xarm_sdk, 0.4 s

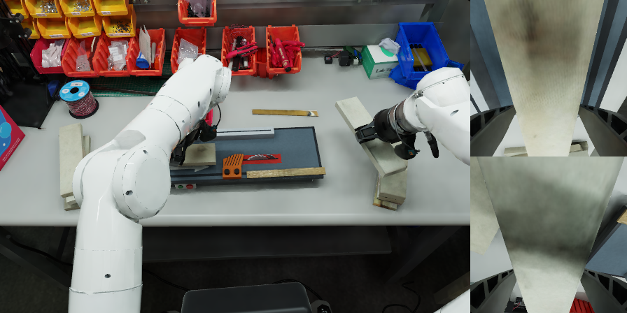R 538 -340 145, 45 11 -89, -26 96 -1, 61. L 554 173 85, 1 40 -92, -100 3 0, 60. Camera -19 0 874, 57 0 -82, -5 -100 -4
right.set_servo_cartesian([538.4, -340.5, 144.5, -179.3, 27.7, -164.4])
right.set_gripper_position(636)
left.set_servo_cartesian([554.5, 172.7, 84.6, 180.0, 23.7, -91.9])
left.set_gripper_position(633)

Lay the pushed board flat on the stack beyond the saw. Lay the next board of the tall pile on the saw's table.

right.set_servo_cartesian([527.4, -385.5, 138.8, -179.3, 27.0, -181.2])
right.set_gripper_position(211)
left.set_servo_cartesian([553.3, 174.5, 66.4, 179.9, 24.0, -91.9])
left.set_gripper_position(846)
